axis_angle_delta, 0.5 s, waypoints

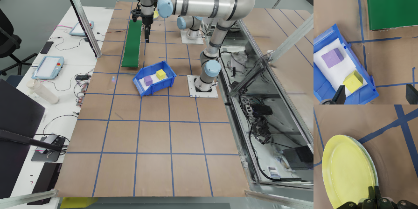R 456 -906 44, 22 60 -77, -26 -72 -64, 4. L 495 219 355, -1 -1 -100, -8 -100 1, 88. Camera 455 1073 917, -4 -48 -88, -100 0 4

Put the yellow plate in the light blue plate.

right position: 0.3 0.5 0.3; rotation: 0.99 -0.11 0.01 0.9; gripper: 0.0
